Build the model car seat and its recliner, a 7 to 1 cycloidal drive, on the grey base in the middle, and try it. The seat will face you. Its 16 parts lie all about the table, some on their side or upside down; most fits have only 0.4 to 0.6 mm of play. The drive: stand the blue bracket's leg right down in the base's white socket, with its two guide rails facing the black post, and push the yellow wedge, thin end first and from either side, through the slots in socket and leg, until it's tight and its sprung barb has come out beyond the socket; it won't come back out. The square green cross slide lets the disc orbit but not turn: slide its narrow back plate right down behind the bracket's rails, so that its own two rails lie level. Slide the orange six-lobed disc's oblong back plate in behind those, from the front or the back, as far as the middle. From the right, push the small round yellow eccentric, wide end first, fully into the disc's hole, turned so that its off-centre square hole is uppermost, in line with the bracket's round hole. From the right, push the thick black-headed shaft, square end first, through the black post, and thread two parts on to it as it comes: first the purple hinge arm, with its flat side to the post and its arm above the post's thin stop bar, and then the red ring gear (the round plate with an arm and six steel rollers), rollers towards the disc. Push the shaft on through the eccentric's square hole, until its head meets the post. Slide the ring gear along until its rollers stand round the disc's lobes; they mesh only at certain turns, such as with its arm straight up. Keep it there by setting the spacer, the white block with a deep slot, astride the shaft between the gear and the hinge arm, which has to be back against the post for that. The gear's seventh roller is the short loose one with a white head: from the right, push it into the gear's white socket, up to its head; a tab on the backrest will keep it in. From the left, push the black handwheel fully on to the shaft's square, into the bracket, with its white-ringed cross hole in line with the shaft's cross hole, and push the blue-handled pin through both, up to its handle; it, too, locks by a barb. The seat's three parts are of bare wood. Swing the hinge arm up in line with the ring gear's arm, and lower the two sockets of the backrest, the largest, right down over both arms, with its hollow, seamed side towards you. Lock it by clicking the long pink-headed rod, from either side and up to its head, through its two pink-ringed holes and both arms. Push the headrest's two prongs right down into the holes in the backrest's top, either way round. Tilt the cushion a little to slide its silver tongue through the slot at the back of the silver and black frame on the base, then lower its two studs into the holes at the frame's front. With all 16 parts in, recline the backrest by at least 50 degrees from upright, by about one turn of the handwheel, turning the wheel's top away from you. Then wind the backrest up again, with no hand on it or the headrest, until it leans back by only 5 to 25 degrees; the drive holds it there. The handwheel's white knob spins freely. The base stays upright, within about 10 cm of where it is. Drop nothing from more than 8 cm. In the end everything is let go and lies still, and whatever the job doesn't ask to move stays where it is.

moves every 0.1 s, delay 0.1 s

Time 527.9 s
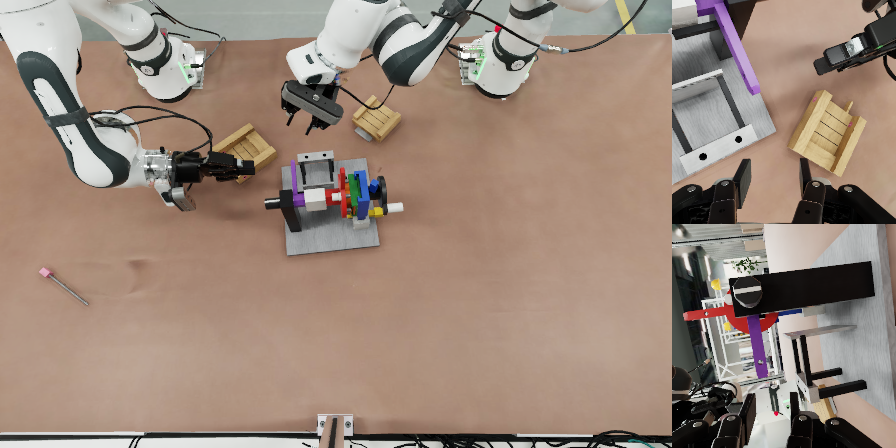C570 R449694358598516508483598511032e373579411 L471683379457590489413462531045e595574432

R523500480491497486500 L452523503489514493500
R523500482492498487500 L457523502491512493500
R525502486494499492500 L457527501490512492500
R527504491497500495500 L458530500490513491500
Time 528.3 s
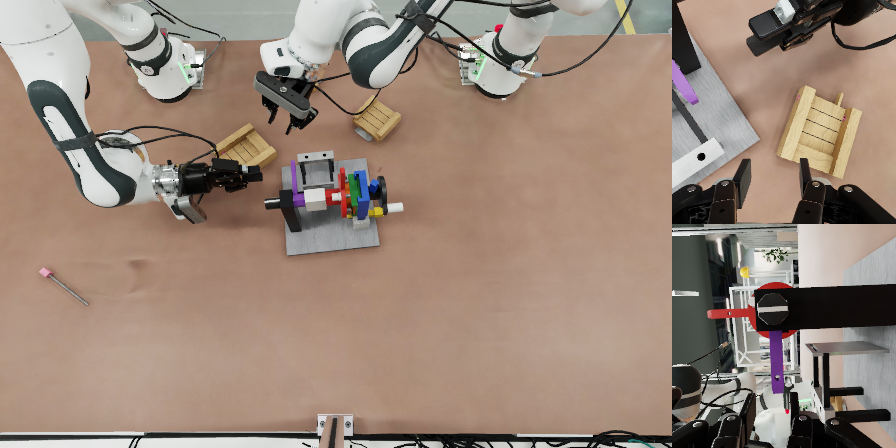C570 R454692353599504511496600502032e374585403 L460688384460591485417471547045e586580430

R526503496 L462530498490512492500
R519503499 L465536497490512492500
R513504499 L470542495489513491500
R508506499 L475541494490512491500
